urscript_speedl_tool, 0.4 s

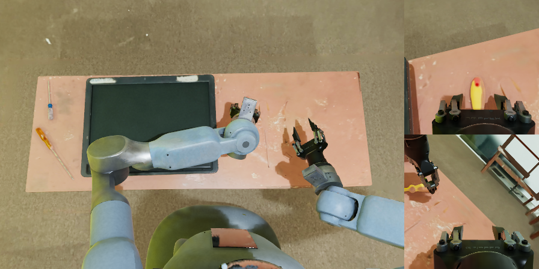R 323 976 262, -8 48 88, 70 -60 39, 53. L 157 1067 355, 17 81 56, 96 0 -29, 57. Camera 1095, 0 97 23, 100 0 0

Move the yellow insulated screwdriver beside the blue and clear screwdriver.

speedl(in_tool([0.000, 0.000, 0.000, 0.00, 0.00, 0.00]), a=5) # right
rq_move(122) # right
speedl(in_tool([-0.001, -0.002, 0.024, 0.00, 0.01, 0.00]), a=5) # left
rq_move(215) # left
